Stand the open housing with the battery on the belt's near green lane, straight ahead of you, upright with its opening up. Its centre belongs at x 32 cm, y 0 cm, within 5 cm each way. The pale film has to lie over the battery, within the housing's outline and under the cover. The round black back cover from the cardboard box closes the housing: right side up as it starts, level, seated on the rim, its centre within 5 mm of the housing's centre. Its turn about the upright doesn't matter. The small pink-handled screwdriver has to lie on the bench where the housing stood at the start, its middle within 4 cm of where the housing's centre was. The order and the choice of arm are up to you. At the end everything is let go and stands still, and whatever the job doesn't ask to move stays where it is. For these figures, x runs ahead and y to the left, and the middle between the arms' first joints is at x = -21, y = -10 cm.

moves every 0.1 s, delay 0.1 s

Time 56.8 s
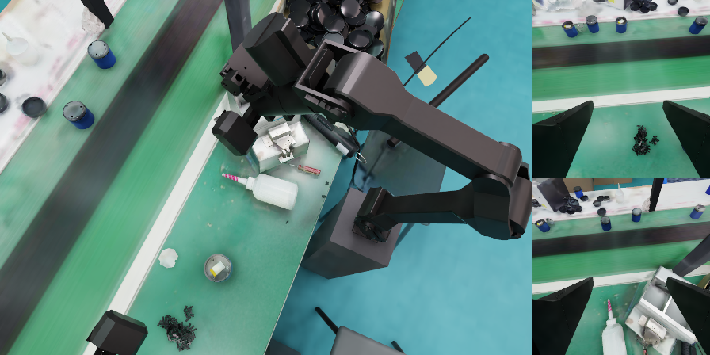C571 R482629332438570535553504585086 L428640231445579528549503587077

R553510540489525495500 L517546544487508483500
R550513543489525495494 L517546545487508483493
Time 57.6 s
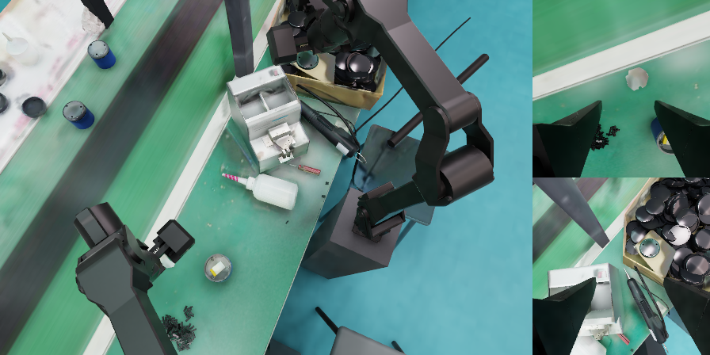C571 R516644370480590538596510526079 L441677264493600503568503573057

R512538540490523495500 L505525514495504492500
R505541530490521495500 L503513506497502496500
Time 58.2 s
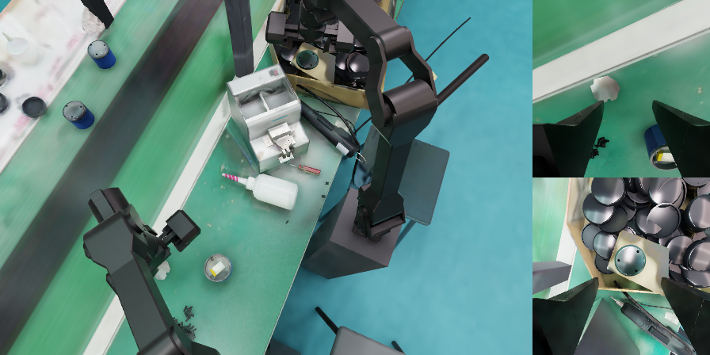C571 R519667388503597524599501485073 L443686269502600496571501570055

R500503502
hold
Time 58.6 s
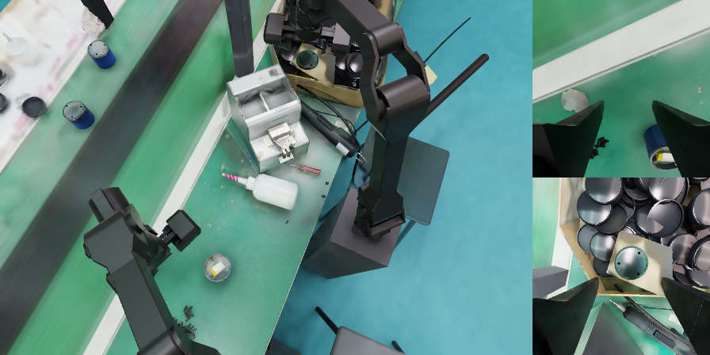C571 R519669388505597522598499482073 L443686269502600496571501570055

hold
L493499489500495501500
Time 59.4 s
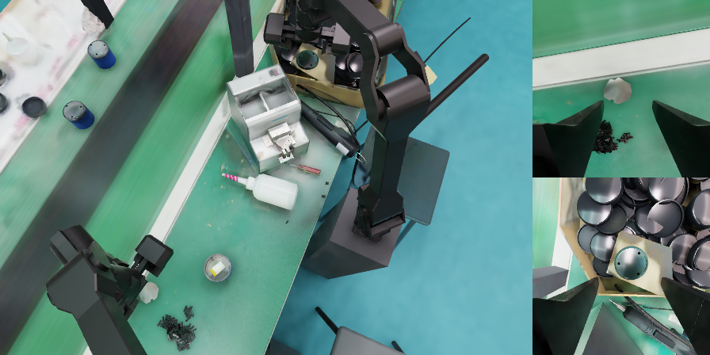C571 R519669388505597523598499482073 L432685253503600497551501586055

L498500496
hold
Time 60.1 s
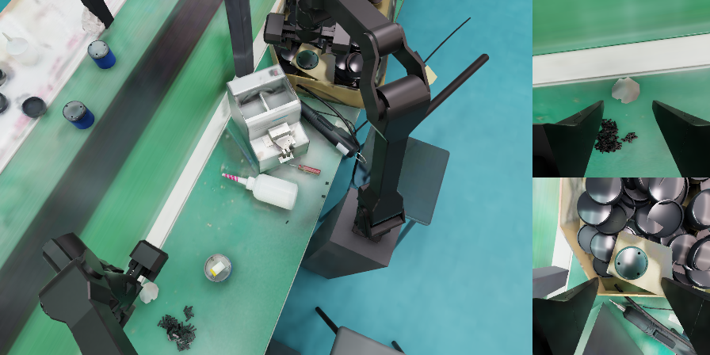C571 R519669389505597523598499482073 L432685252503600497550501586055

R507522510500502500500 L499513500
R507523510500503500500 L499526500501501500500
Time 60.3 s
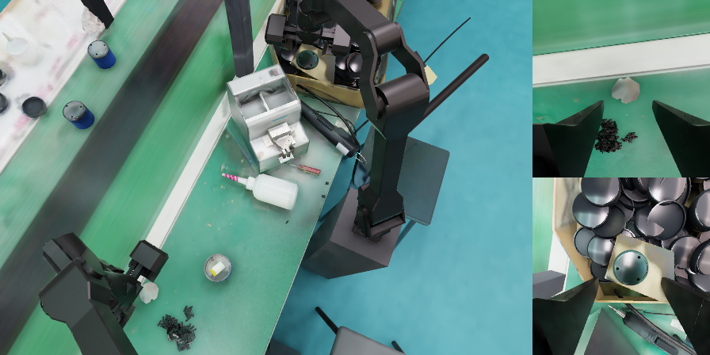C571 R520673390505597523598499481073 L432685252503600497550501586055

R504519506 L499525499
R502515502 L500517499
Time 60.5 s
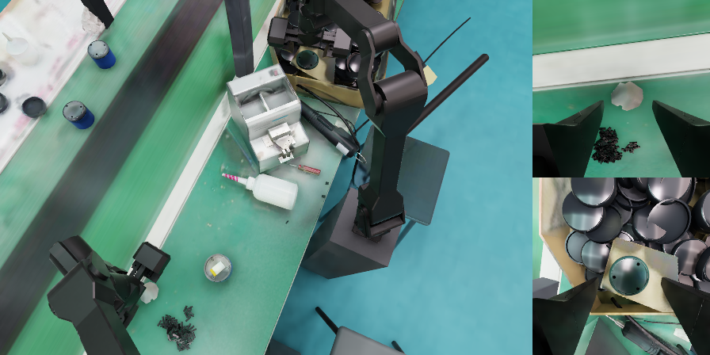C571 R521677392506597523598499479073 L431691251502600497550501586055

R500511500 L500510500
R500510500 L501509500
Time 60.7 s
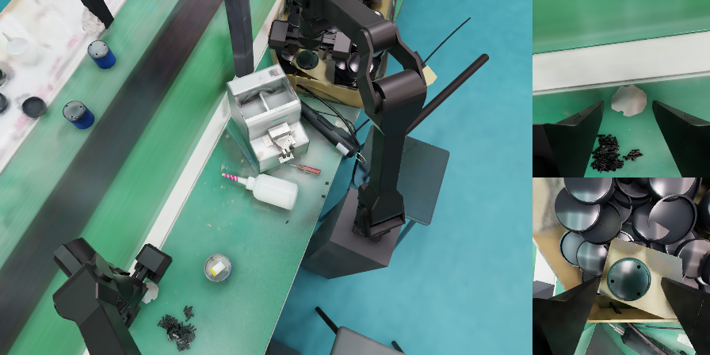C571 R521680393506597523598499479073 L432694251502600498550501586055

R500505500 L500505500
R501503499
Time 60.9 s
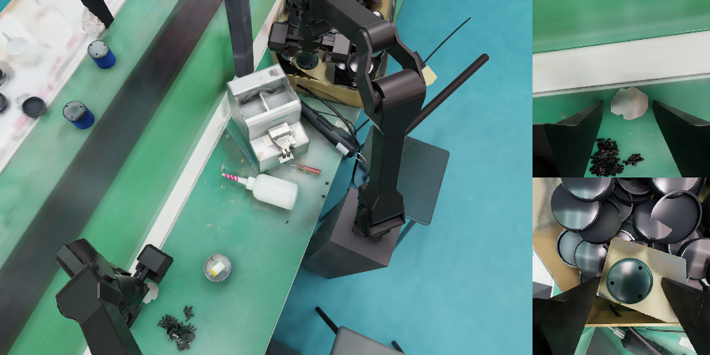C571 R521681393506597523598499479073 L432695251502600498551501586055

hold
hold
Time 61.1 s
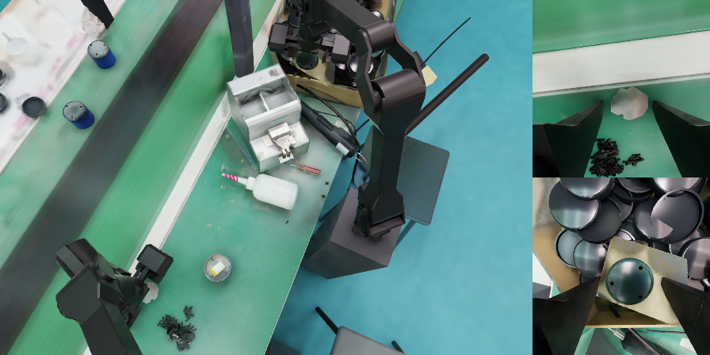C571 R521682392506597523598499479073 L432695251502600498551501586055

L500502499
hold
R500501500499500500476 L501502500499501500481
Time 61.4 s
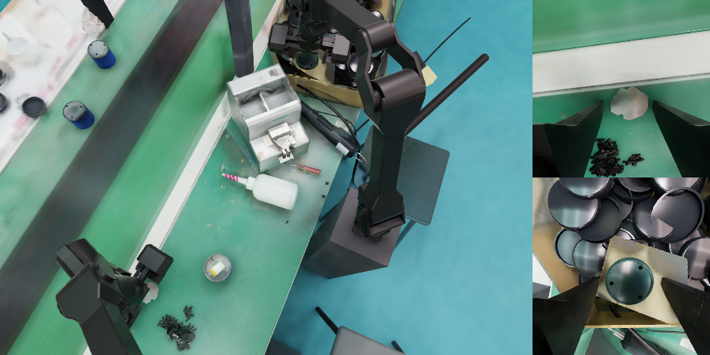C571 R521682392506597523598499479073 L432695251502600498551501586055

R499501500500500500476 L501503500499501500481
R499501500500500500487 L500502500500500500493
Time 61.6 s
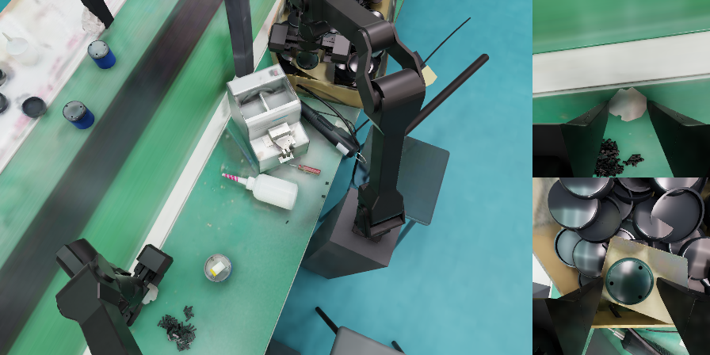C571 R521682392506597523598499479058 L431695251502600498551501586042

L500502499
L500502499
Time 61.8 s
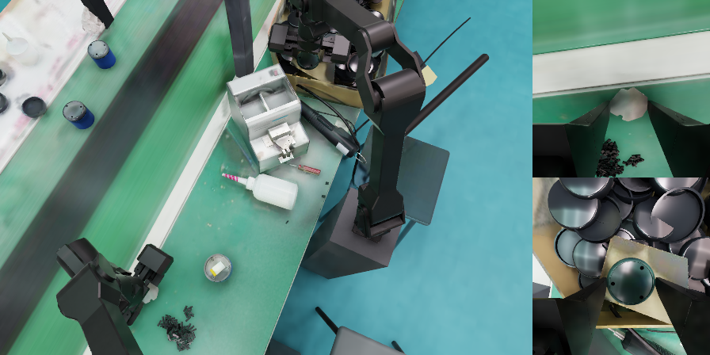C571 R521682392506597523598499479054 L431695251502600498551501586040

L501502499
R502488499500499500506 L500490499499504499506
R503476498 L500477499499507499500
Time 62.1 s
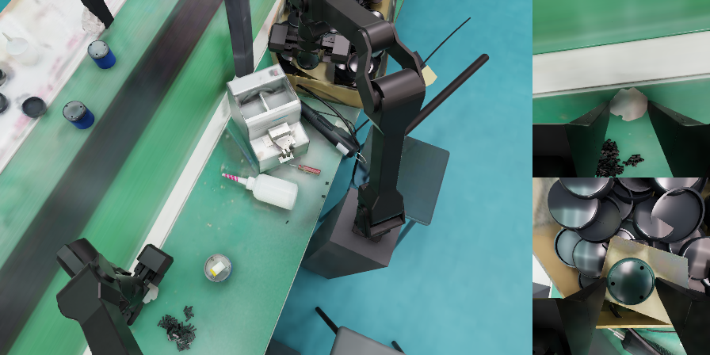C571 R521681392506597523598499479054 L431695251502600498551501586040

R506463487500494500500 L506459501500513500500
R508457475500490501500 L513448502501518501500
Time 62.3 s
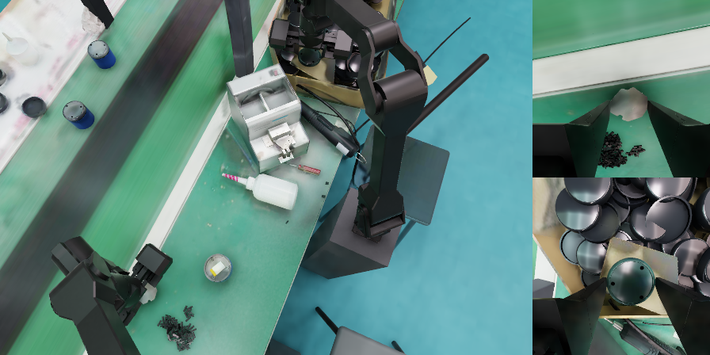C571 R522676391506597522598499480054 L432689251503600497556501583040

R509464458500485500500 L534463504501521501500
R508474447500483500500 L552483505500520500500
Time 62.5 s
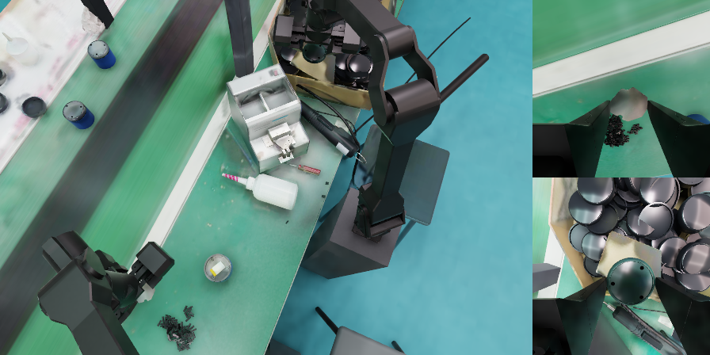C571 R524667386503597523599500488054 L435680252502600497567500574040

R507480442500481500500 L562496506500518500500
R507480442500481500500 L562497506500518500500
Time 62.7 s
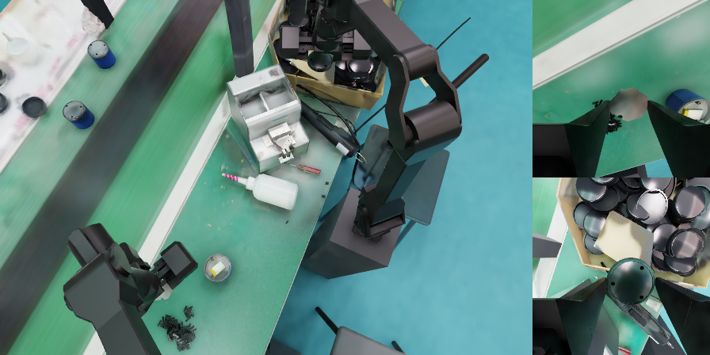C571 R526662375500597524600499501054 L447677253502600497577500564040

R507481442500481500500 L559499505500517500500
R507481443500481500500 L557499506500516500500
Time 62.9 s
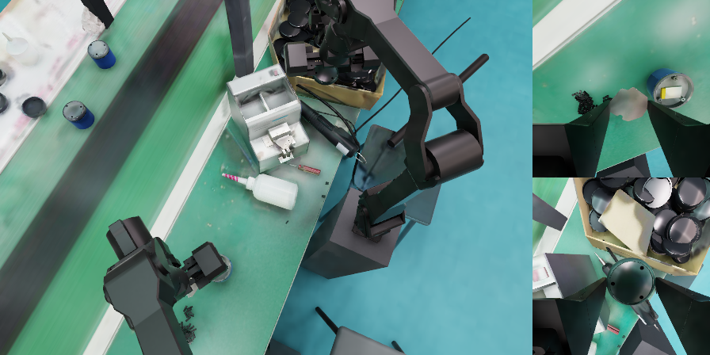C571 R528657363497597523599500514054 L459677254502600497584500554040

R507482445500482500500 L542499504500512500500
R507483447500483501500 L529499503500508500500
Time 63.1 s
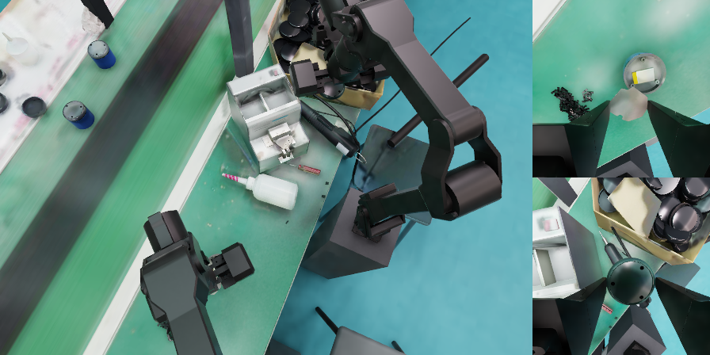C571 R529653352494597523596500527054 L470677256502600496589500545040

R505487461500487500500 L512499500500503500500
R503491473500491500500 L504499500
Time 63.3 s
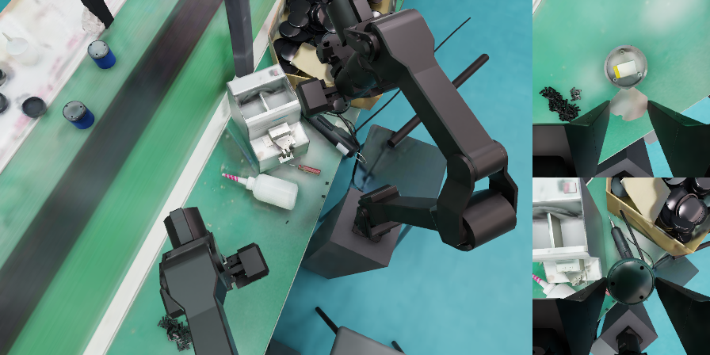C571 R531650342491597522593500537054 L474677256502600496591500540040

R501496488500496500500
R501499496
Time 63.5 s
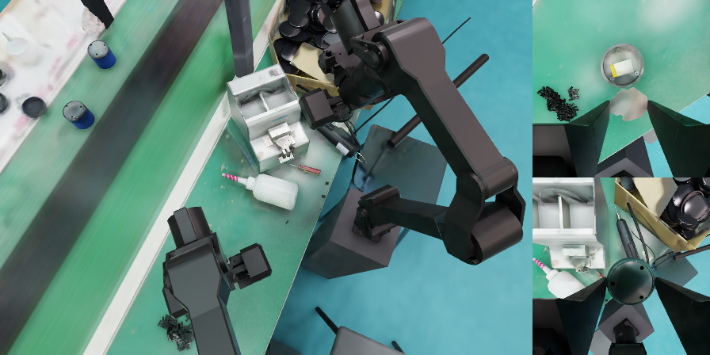C571 R531648338490597522591500542054 L475677256502600496592500540040

hold
hold
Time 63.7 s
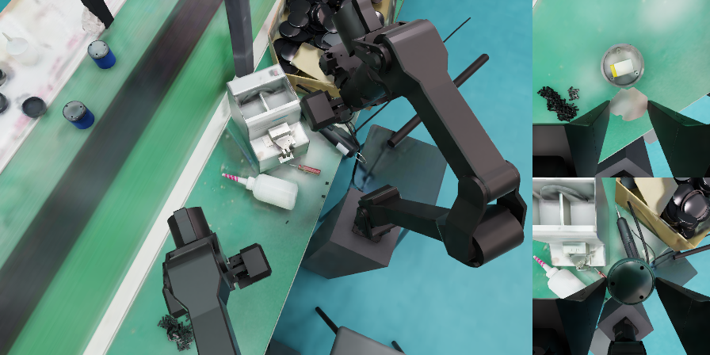C571 R532648337490597522591500542054 L475676256502600496591500540040

L495503508
L489506516
L486508521
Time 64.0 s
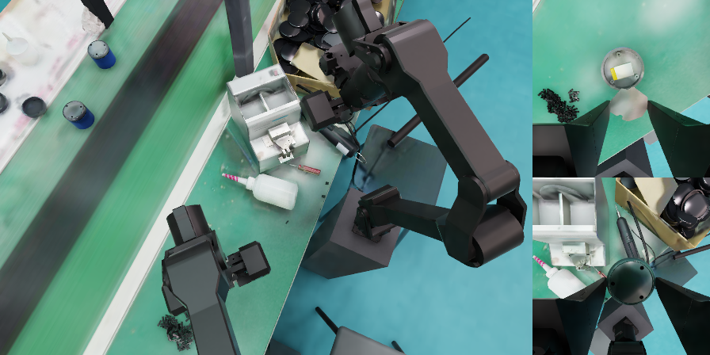C571 R532648337490597522591500542054 L474677258502600496591500541040

L485507522
L491511514
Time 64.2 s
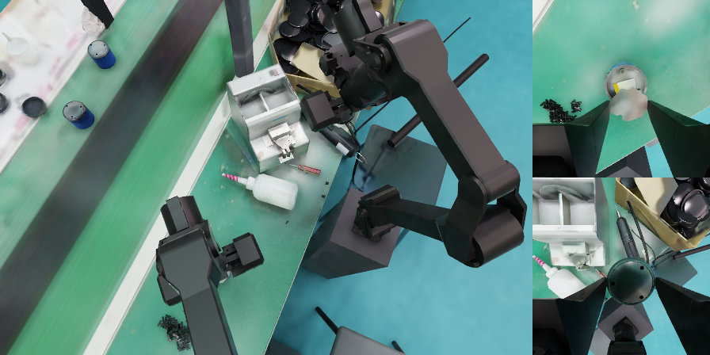C571 R532648337490597522591500542054 L471679262502600496591500541040

L498513505
L500511500
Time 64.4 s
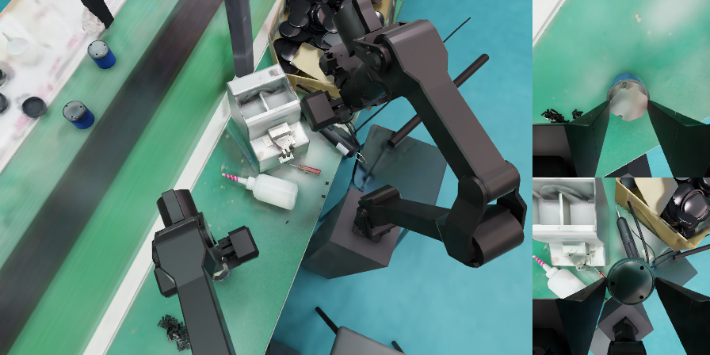C571 R532648337490597522591500542054 L469681265501600497591500541040

L501508500
L500504500
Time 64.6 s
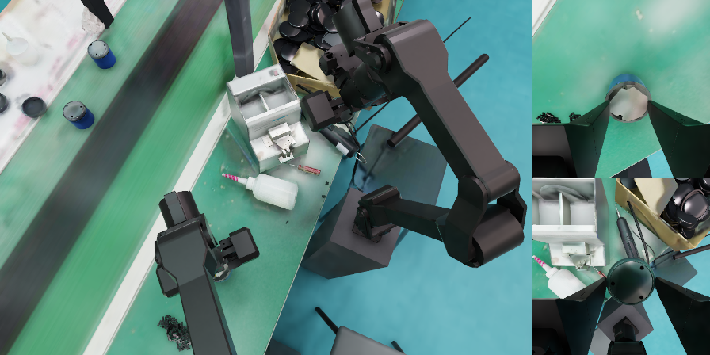C571 R532648337490597522591500542054 L469683265502600497591500541040

hold
R492504490500493500500 L500500499500501500514
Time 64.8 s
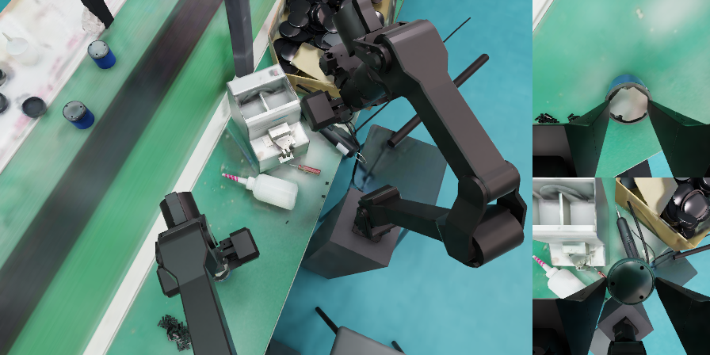C571 R532648337490597522591500542054 L469684265502600497591500541040

R483507481500485500500 L501500500500501500509
R471513468500476500500 L500487498500500500508
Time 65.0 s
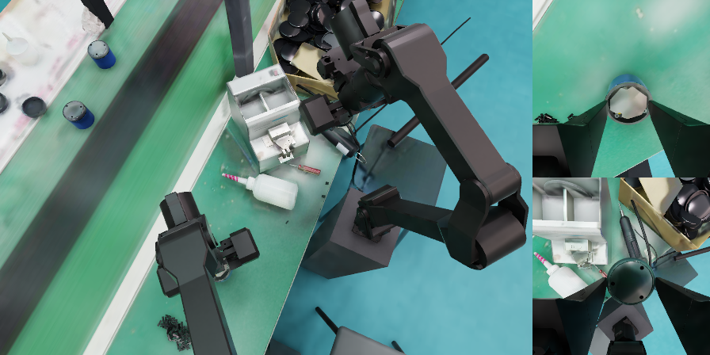C571 R530649335488597521588500548054 L469684264502600496591500540049

R464517459500470500500 L499474496
R461519454500466500500 L496475480508494506511
